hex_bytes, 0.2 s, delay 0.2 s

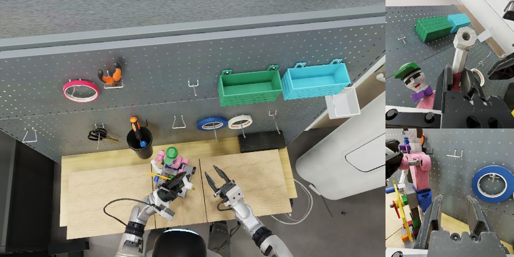R 70 995 227, -60 -9 79, 80 2 60, 33. L -15 939 200, 70 -51 50, 68 70 -22, 15. Camera 1257, 1 93 36, 100 -1 0

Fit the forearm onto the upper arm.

8008008008008008009A47F680B7FB8017F7807FFF
